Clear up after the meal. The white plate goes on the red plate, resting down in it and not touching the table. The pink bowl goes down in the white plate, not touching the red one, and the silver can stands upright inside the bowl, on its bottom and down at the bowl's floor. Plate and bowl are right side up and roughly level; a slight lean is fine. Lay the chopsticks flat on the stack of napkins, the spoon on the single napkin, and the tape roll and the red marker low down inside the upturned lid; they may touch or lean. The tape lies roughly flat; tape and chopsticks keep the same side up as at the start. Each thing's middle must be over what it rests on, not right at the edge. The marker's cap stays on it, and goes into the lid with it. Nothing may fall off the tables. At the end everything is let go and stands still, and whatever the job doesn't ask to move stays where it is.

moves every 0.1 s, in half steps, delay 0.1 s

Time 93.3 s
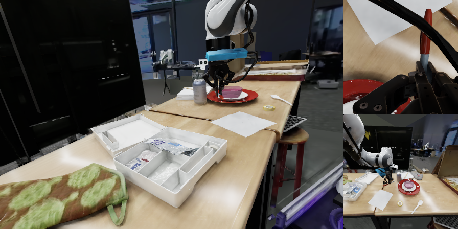C520 R542551434501600500400501499010e608434350

R415506480500486503490
R403508475500484503490
R417510479498488501490
R414510479497486502490
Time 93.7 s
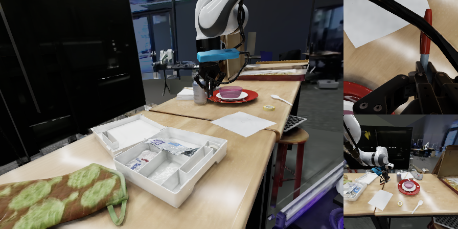C520 R532551429501600501400501491010e605434351

R411512479497486502490
R402512473497484502490
R417512476497486502490
R413512474497486502490
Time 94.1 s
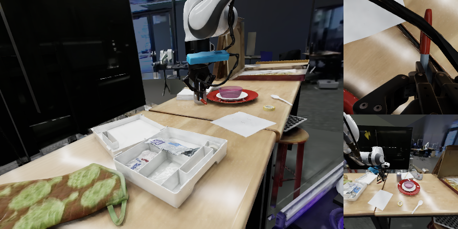C520 R521551425501600502401501483010e601435352

R410512474496486501490
R402512470496484501490
R417512476496488501490
R415512473496486501490
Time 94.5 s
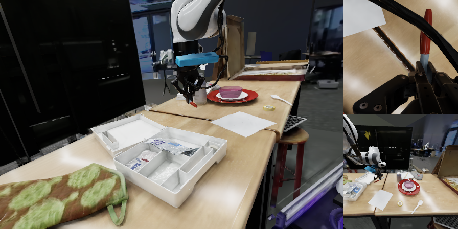C520 R510552420501600502403501476010e596436354

R412514473496486501490
R404512469496482501490
R417512476497486500490
R416514475497484500490
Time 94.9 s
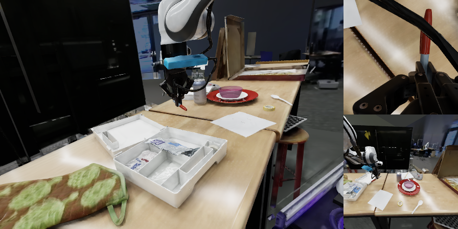C520 R499552415500600501405500468010e591438356

R412514476497484500490
R404514472497482500490
R419514478497484500490
R414516476497484500490
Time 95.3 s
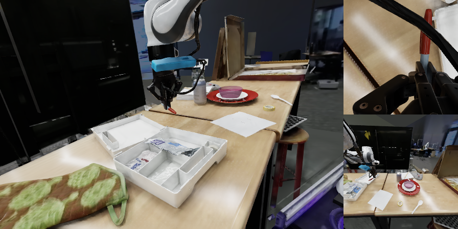C520 R488552410500600501408500461010e585441357

R412516476497484500490
R402516470497482500490
R417516476497484500490
R415516473497484500490
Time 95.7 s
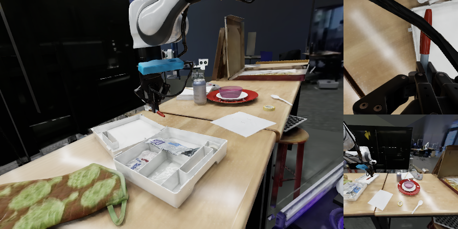C520 R477553405500600502411501454010e579444359

R410518474497482500490
R402516470497480500490
R417516476496484501490
R416528475494484499490
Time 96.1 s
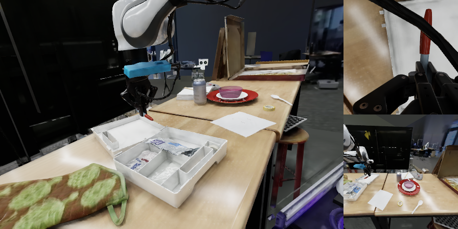C520 R467553400500600502415501448010e573448360

R420538479494484499490
R420544479496482501490
R425544480496484501490
R444548488496486501490
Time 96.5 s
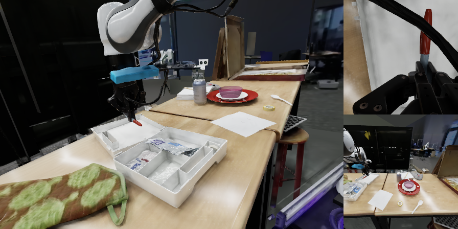C520 R457556396500600502418501443010e566453361

R462546494496490501490
R476544502496492501490
R480538503496494501490
R480534503497494502490
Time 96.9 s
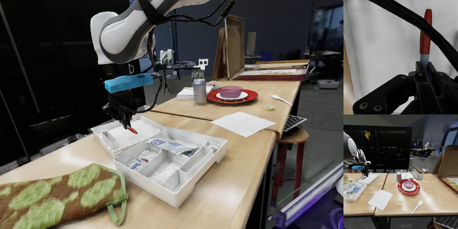C520 R453562395501600502419502441010e562457362

R480532503497494502490
R481532502497494502490
R480532501497494505490
R480528501497494505490
